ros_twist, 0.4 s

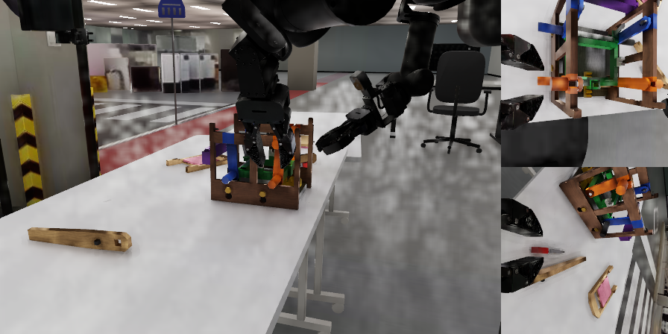R 295 -301 61, 71 48 -52, 55 -83 -1, 29. L 353 81 117, -2 -48 -87, -100 3 0, 35. Camera 174 842 318, 27 -92 -27, -96 -28 0

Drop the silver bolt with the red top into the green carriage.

right_twist: {linear: {x: -0.005, y: -0.020, z: -0.023}, angular: {x: -0.03, y: 0.06, z: -0.06}}
right_gripper: {position: 0.028}
left_twist: {linear: {x: 0.000, y: 0.000, z: 0.000}, angular: {x: 0.00, y: 0.00, z: 0.00}}
left_gripper: {position: 0.036}
